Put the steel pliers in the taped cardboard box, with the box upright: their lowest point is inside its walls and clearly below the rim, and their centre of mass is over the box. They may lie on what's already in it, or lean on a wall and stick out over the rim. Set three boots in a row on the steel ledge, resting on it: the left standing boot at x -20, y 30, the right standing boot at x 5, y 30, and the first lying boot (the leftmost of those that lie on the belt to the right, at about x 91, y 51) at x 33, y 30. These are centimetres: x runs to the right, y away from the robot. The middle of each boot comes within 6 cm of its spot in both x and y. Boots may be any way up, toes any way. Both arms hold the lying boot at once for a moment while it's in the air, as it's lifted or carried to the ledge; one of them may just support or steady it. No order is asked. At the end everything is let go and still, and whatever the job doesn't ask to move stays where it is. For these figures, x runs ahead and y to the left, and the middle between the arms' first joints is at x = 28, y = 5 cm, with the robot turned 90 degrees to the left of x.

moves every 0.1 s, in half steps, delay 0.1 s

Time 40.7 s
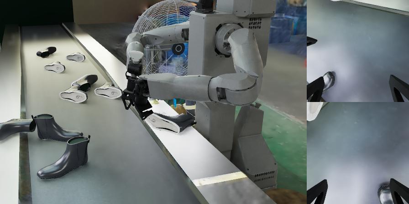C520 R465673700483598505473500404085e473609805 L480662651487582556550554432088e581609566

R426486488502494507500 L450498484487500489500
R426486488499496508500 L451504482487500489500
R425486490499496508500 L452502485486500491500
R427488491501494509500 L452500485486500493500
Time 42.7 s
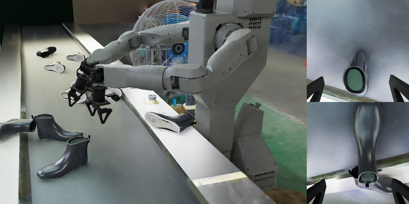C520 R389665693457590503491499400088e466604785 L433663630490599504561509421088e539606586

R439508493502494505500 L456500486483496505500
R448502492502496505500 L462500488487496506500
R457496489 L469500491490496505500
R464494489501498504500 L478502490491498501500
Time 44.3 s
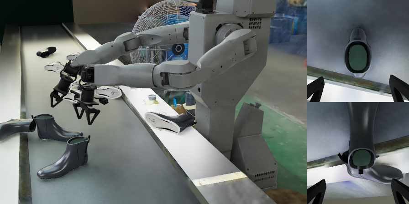C520 R368665691451587501496499400088e464604772 L420663625485598488564501423088e530604594

Re502510501
Re502510501
R503504497
R504510501
R502504501
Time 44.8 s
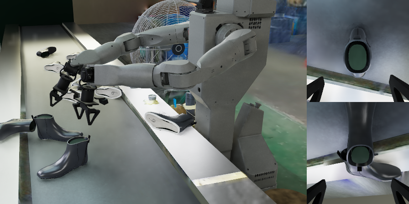C520 R367664690450587501497499400088e464604772 L420663625485598488564500424088e530604594

hold
hold
hold
hold
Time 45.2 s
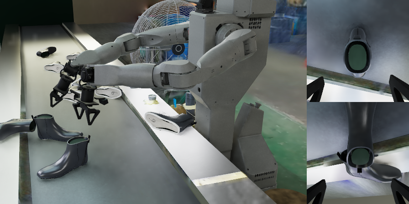C520 R367665690451587501497499400088e464605772 L420663625485598488564500424088e530604594

hold
R494514500497500501500 L496514494
R485526499495500502500 L493526491
R473548499493502502500 L487550489497498501500
R464562500491502501500 L485568488
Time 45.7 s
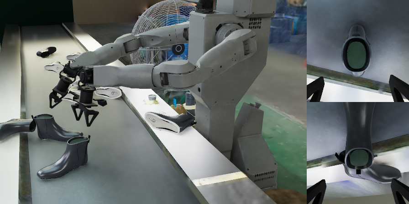C520 R365668690450587499497497400088e465607770 L418665623484598486565500424088e529605595

R464568500491502501500 L488580491
R467568499493502502500 L492580493501498496500
R465566496 L492576493
R466564494496502499500 L491574495
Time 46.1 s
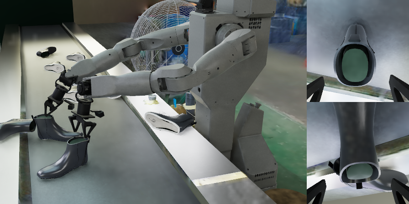C520 R357680690449586494496491401088e466612762 L415679620484598485567500425088e527610599

R474554489 L494566498
R481542489 L498554499
R490524492 L499530502
R496508492 L501514503
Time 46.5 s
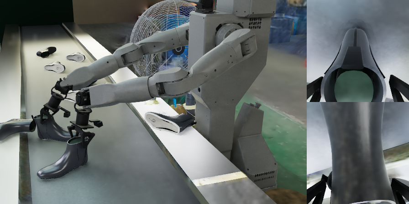C520 R352690689450586493495489401088e469616749 L414690618485598485567499425088e526614603

R499500496499498502491 L501506503500500500492e504512501
R495498507499500502491 L501504503500500500492
R493498512 L504508506
R494498504 L505508504
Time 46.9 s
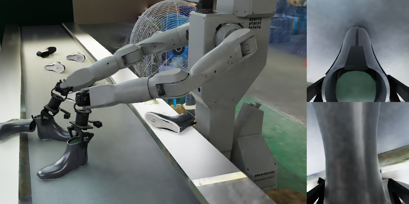C520 R352691688450586493496489401079e470616746 L413690618484598485567500426080e526615604

L503504503
hold
R501498498500500500460 L500500500502500501460
R501498498500500500460 L500500500500500500460
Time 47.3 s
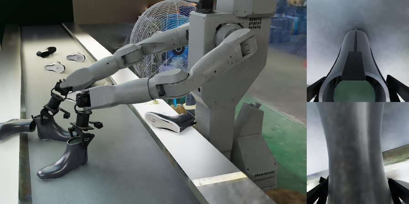C520 R352691689449586493495489401073e470616746 L413691619484598485567499425073e526616604

R499500502500500500460 L501500498500500500460
R499500502500500500460 L501500498500500500460
R499500502502500501460 L501500498500500500460
L500500500500500500460
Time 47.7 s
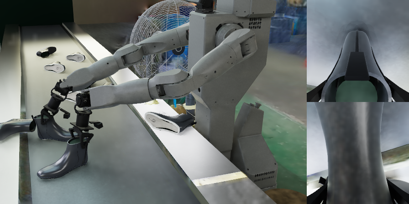C520 R352691689449586493495489401066e470616746 L413691619484598486567500425064e526616604

R500476500 L500476500
R502452501 L502452501
R509416503 L509412503
R498418506 L499420497
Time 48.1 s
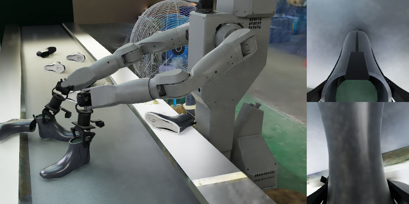C520 R355689688451587495496492400066e469615751 L417689620488598486566498425064e527615602

R490388509494502506490e485468560 L489390494498500510490
R489396513498502506490e489474549 L490398492499498508490
R500416500495498502490 L496410501500500506490
R494454504 L487442495499498508490
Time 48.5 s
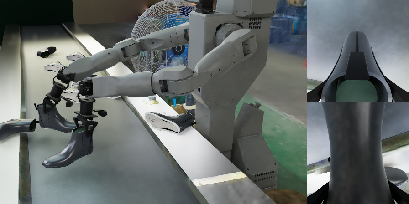C520 R356675690451587494496491401066e466611762 L419676621488598486566498425064e529610597

R495472496 L488466498
R491474490 L488476498
R491474488 L488476498
R493474489 L488476498
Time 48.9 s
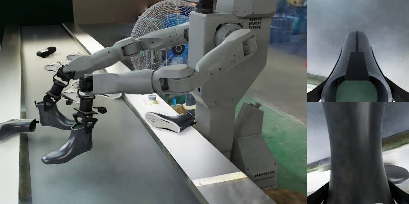C520 R357673692451587495495491400066e466610764 L419673621487598486566498425064e529609596

R493476491 L488476498
R494482494 L488478498
R496492499 L491482497
L494490498
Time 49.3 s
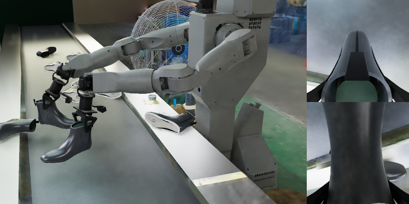C520 R356670691450586493496490401066e465609764 L418671621486598486566499425064e529608596

hold
hold
hold
R515500495 L509500499
R527498489500496500490 L518498496
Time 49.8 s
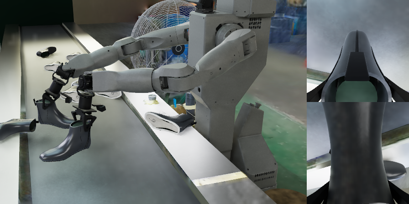C520 R356670691450586494496490401066e465609764 L418670620485598486566499425064e530608595

R552500479501490498490 L539498491500496500490
R565500479501488496490 L556498486498492499490
R569500485501488496490 L564500483499490497490
R567498486501488498490 L564500483501492498490
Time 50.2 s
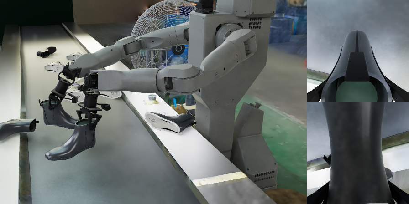C520 R365669685451586490502490401066e465610769 L424669620484598485568499427064e534607591

R567496484503488499490 L564500487502492501490
R568496482503488497490 L564498489502492501490
R571498479501488496490 L564500487500492500490
R572500477501488496490 L562500486500494500490
